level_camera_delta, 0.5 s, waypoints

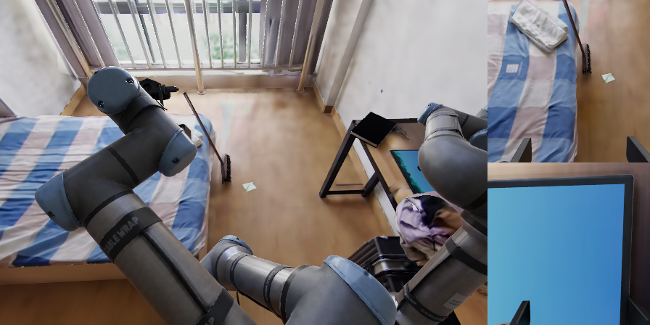R 773 764 593, -12 99 0, 99 12 1, 88. L -215 484 475, -3 87 49, 100 0 6, 88. Camera 769, 1 77 63, 100 -1 0

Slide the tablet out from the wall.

R469499498
